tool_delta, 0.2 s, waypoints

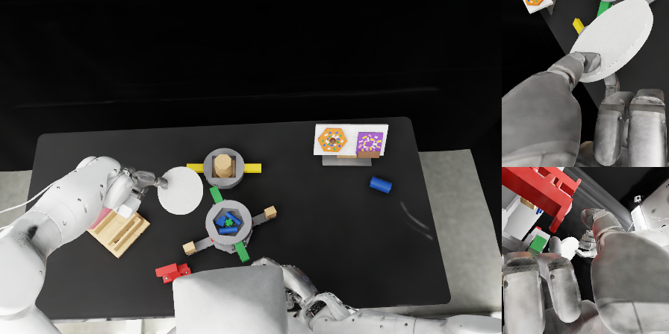R -16 1127 192, -94 33 3, -11 -21 -97, 39, tips -59 -67 200, -54 -115 198, -30 -76 98, -10 -80 91, 9 -86 81. L -234 1030 412, 77 63 -1, -62 76 21, 8, tips -41 87 188, -41 103 188, -25 80 97, -5 82 92, 13 87 82. Camera 1240, -1 91 41, 100 2 0

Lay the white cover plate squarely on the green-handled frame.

R500500500500500500503t500500500i500500500m500500500 L515504520511499495492t500500500
